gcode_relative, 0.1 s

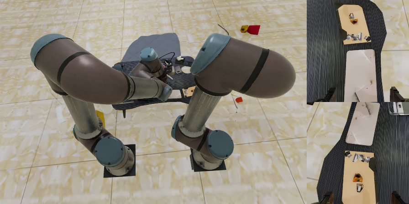R 420 -258 55, -5 35 -93, 98 18 2, 87. L 395 -53 63, -5 -33 -94, -100 3 4, 81. Camera -172 47 930, 49 -1 -87, -6 -100 -2

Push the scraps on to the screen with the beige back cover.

T1 G91 G1 X-0.1 Y0.0 Z5.4 A0.0 B0.0 C0.0 S87.6
T2 G91 G1 X0.2 Y-0.1 Z5.3 A0.0 B0.0 C0.0 S80.5
